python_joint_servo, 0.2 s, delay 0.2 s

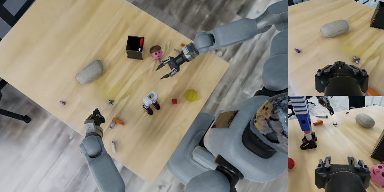R joints -22 23 -54 103 50 -5 -17, 437 -136 49, 40 70 -59, 87 -50 0, 53. L joints 25 -32 31 -82 -51 29 24, 601 218 59, 49 -50 -71, -71 -71 2, 5. Camera 251 250 1356, 14 -18 -97, -82 -57 -1
right.servo_j([-0.380, 0.398, -0.934, 1.791, 0.876, -0.090, -0.300])
right.gripper.move(0.053)
left.servo_j([0.432, -0.559, 0.533, -1.439, -0.897, 0.514, 0.427])
left.gripper.move(0.005)

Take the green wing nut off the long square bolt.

right.gripper.move(0.054)
left.servo_j([0.392, -0.591, 0.595, -1.480, -0.870, 0.512, 0.457])
left.gripper.move(0.000)
